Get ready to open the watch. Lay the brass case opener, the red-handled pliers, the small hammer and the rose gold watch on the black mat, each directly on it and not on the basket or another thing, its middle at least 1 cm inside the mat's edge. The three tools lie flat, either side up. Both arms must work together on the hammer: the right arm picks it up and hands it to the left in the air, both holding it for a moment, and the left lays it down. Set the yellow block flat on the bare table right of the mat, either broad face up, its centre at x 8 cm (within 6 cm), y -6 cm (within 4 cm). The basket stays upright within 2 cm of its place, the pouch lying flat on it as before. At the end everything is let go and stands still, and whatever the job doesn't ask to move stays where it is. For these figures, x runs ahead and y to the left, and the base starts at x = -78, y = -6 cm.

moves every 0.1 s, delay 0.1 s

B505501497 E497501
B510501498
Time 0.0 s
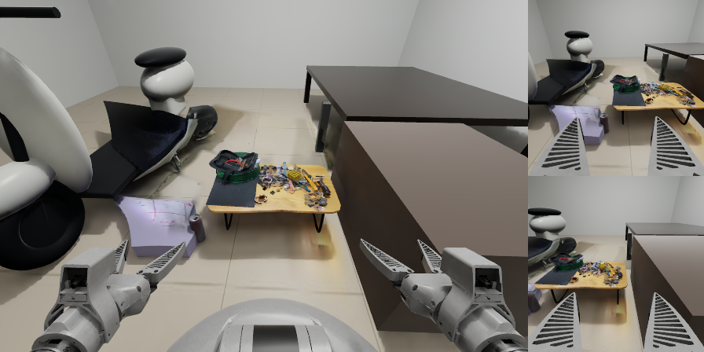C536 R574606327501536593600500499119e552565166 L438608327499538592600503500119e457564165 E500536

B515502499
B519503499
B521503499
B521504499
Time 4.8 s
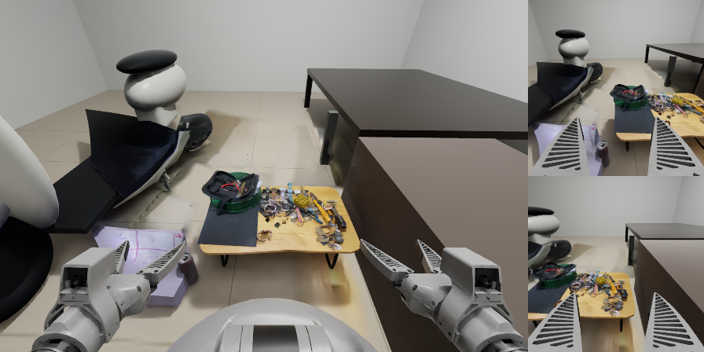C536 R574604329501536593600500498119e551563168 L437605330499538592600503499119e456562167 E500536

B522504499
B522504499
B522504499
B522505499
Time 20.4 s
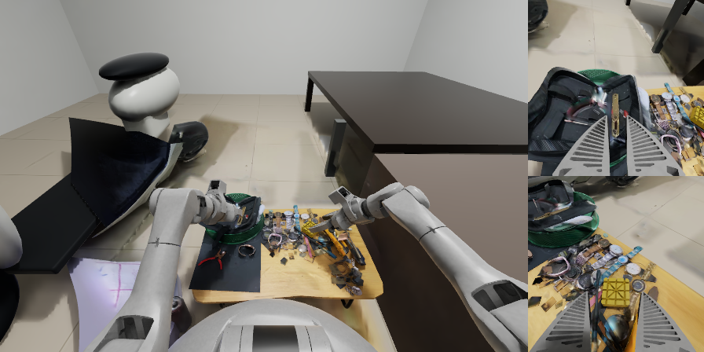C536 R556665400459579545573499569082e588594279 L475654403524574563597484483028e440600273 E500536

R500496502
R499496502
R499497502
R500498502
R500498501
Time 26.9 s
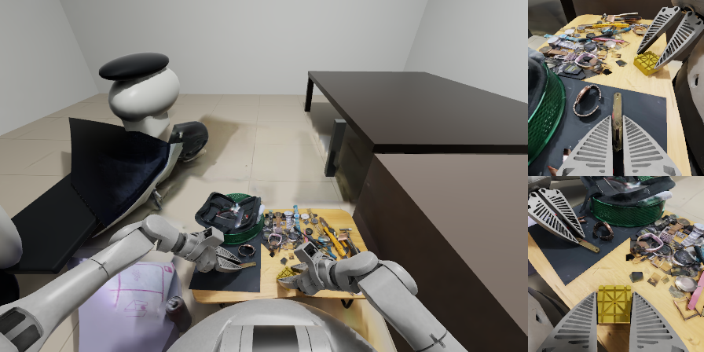C536 R521677352457579544571500570056e579606237 L480680362564575516524500403015e402579274 E500536

R498498502 L501498502
R498498502 L501498502
R499499501 L501498502
L501498501
L501498501
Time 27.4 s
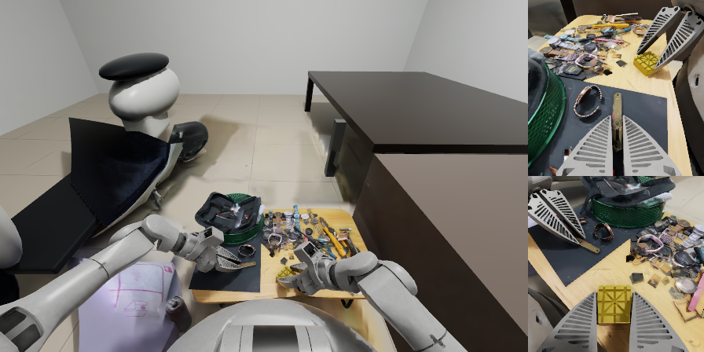C536 R521677353457579544571500570056e579606237 L480680363564575517524501403015e402579275 E500536

hold
R500499500500500500523 L500499500500500500514
R500499500500500500523 L500499500500500500513
R500499500500500500520 L500499500500500500511
hold
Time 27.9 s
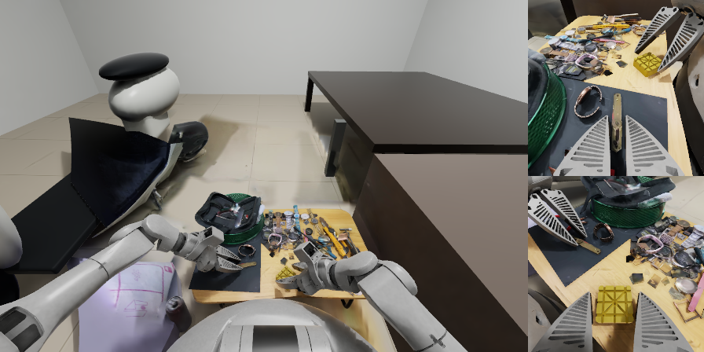C536 R521677353457579544571500570077e579606237 L480680363564575517524501403026e402579275 E500536

hold
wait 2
R501484500 L500495500
R501467500 L500490500
R520465509501506500500 L499485499
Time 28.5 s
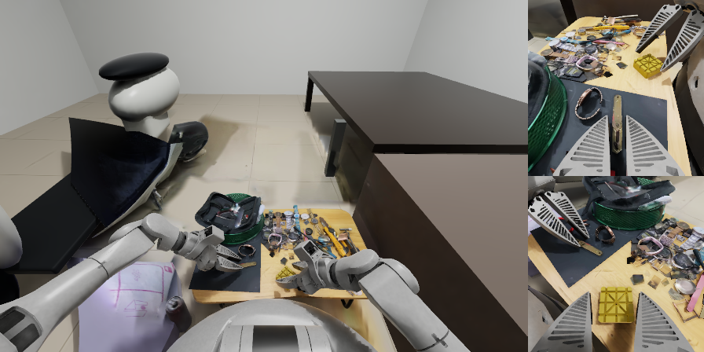C536 R521671352457579544571500570077e579606237 L480677363564575517524501403026e401578274 E500536

R538471515501512501500 L499484498
R546487513501515501500 L500481496499501501500
R549499513501516501500 L501478495499502502500
R550504513500517502484 L502477493499503503500
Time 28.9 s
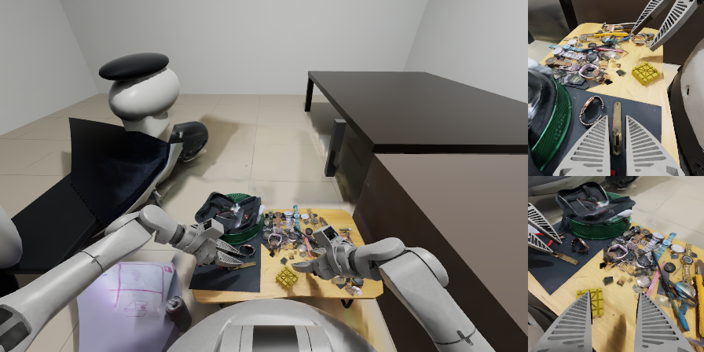C536 R540663360467577554584499554077e578606237 L481669362564576515523501403026e398576274 E500536

R550503514500517502484 L504477492499504504500
R550503515501517502477 L506478492499505506507e492483509
R551504515501517501484 L506480490499506507507e493481513
R550503516501517501477 L504479495500505506500
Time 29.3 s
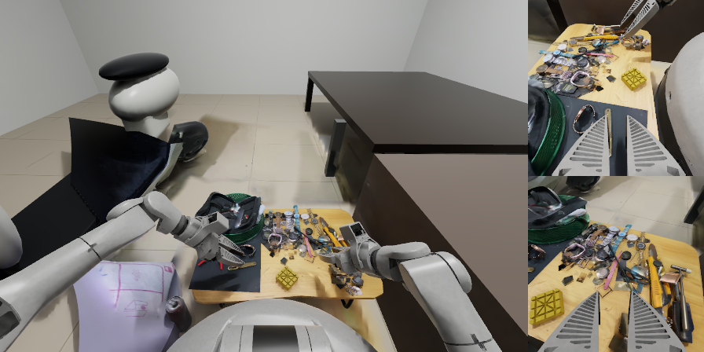C536 R562664366480576561595500531042e573607236 L484661358559580509516500401032e396571276 E500536

R552501517502517501484 L505483494500504506500
R550500518502516501494 L504487495500504505500
R547499518502515500500 L503489495500504504500e497485510
R537498516502512500500 L501491497501503504500e496484510
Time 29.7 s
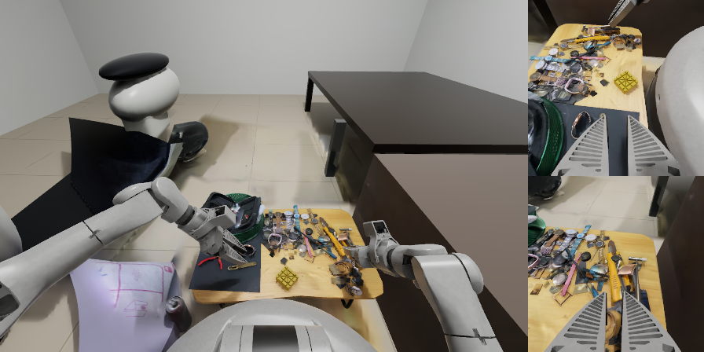C536 R584665372495575566600500508025e567607240 L487656353554584504509499400032e395567280 E500536

R526498513502509500500 L500489502502501503500
R514497508501505500500 L500494501
R505497505
R503499502
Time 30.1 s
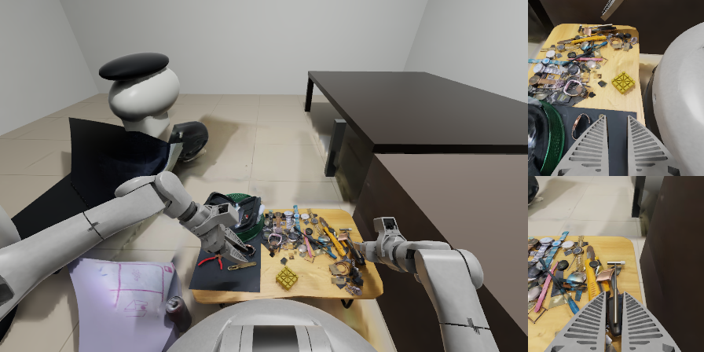C536 R590664375499574567600500501025e564607244 L486653354552585505508501400032e394564282 E500536

R502500501
R502499501
R503499501
R502500500
hold
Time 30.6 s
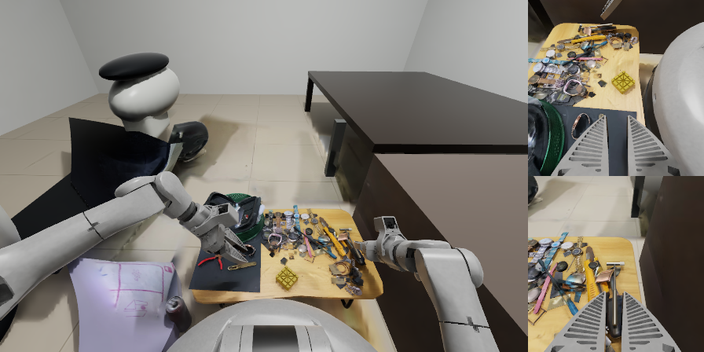C536 R590664376500574567600500500025e565607245 L486653354552585505508501400032e394564282 E500536

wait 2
R500504511500499500500
R499507521500497500500
R498502519
R497505512
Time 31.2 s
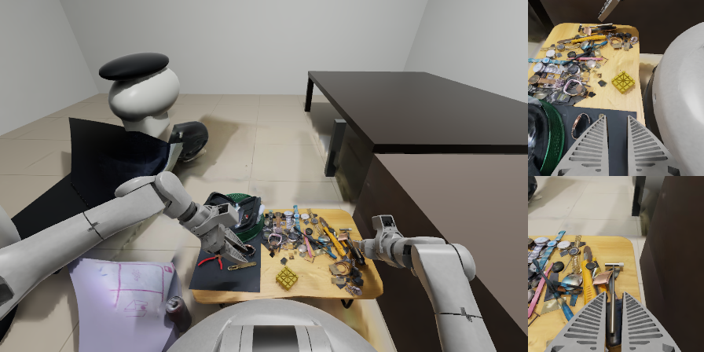C536 R591667380499575566600499502025e565607248 L486653354552585505508501400032e394564282 E500536

R495510509
R495511508
R496506505
R496504503
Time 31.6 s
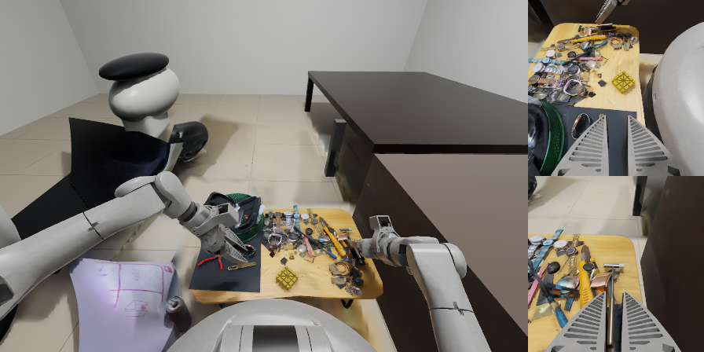C536 R591671382499575566600499502025e565607250 L486653354552585505508501400032e394564282 E500536

R496505502
R496506502
R496504501
R496503501
